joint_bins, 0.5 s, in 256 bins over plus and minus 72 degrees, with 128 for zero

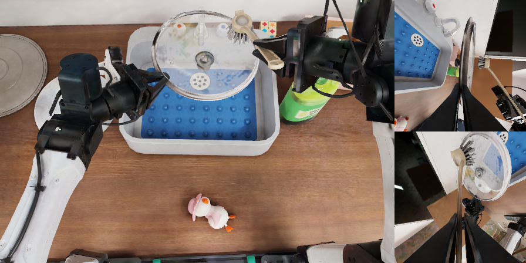R joints 7 88 116 -65 -42 91, 350 -99 443, 51 73 -45, -61 -5 -79, 14. L joints -11 77 66 -15 37 -70, 372 72 311, 58 -73 -36, 19 -31 93, 6. Camera 31 16 894, 36 -2 -93, -3 -100 1

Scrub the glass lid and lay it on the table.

129 116 83 167 125 137 0 128 128 128 128 128 128 0
